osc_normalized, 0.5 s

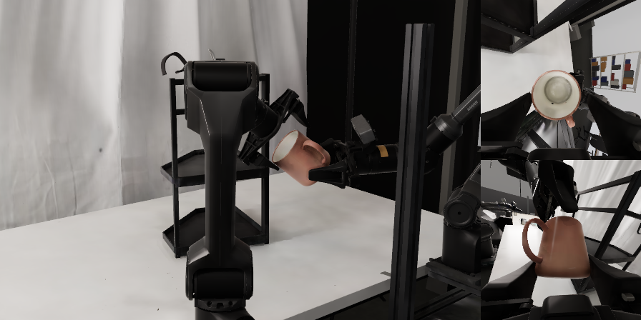R 200 -65 215, 53 85 -6, 83 -50 24, 82. L 213 -12 262, 7 -80 -60, -19 -60 78, 100. Camera -683 754 520, 79 -57 -24, -59 -81 0

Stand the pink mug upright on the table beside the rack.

[-0.001, 0.003, 0.001, 0.002, 0.001, -0.005, -0.32, 0.014, -0.086, -0.071, 0.003, -0.001, 0.003, -0.33]
